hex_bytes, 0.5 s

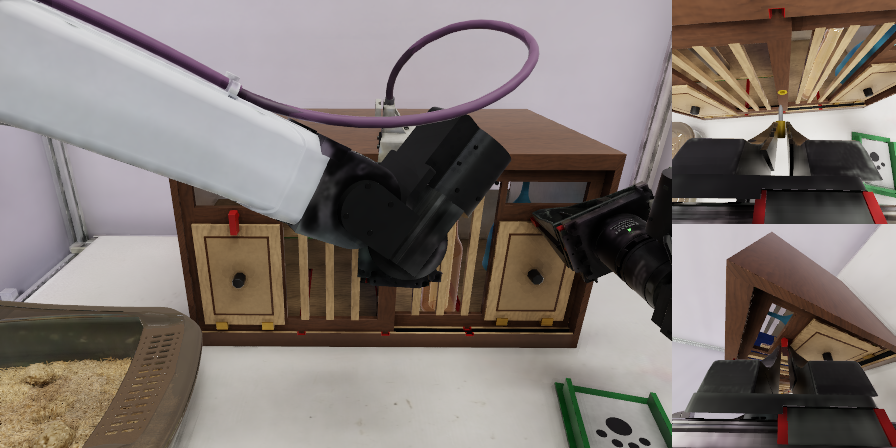R 267 222 526, 0 -1 100, 47 88 0, 10. L 63 250 462, 7 39 92, 100 2 -8, 14. Camera 425, 0 40 92, 100 0 0

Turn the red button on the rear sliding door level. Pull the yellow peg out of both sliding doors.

81380180D7F9829C75EC2AE867C6DC6697EB8BCFFF
